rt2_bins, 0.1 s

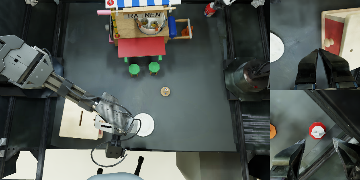R 349 -348 93, 24 24 -94, 72 -69 0, 59. L -202 124 91, 3 31 -95, 8 95 31, 0. Camera -239 26 818, 22 1 -97, 2 -100 -1

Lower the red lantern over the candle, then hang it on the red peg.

0 129 129 124 128 128 129 0 128 128 128 128 128 128 255
